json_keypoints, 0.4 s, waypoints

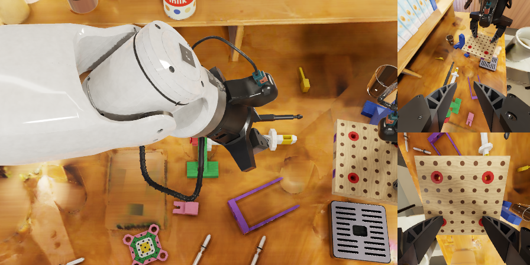R 293 -319 194, -2 -1 -100, 98 -22 -1, 72. L 323 -60 287, 18 -57 -80, -97 -26 -3, 44. Camera 94 39 784, 42 -1 -91, -4 -100 0
{"right": {"points": [295.3, -318.2, 313.5, 248.4, -309.0, 194.2, 338.4, -329.2, 192.9]}, "left": {"points": [301.7, 8.4, 383.8, 292.4, -67.8, 286.2, 354.0, -51.3, 288.3]}}

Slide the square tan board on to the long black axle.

{"right": {"points": [391.0, -307.9, 289.7, 363.7, -306.6, 170.0, 415.6, -310.3, 169.4]}, "left": {"points": [403.8, 77.7, 378.0, 379.7, -5.9, 289.6, 442.4, -1.0, 290.3]}}
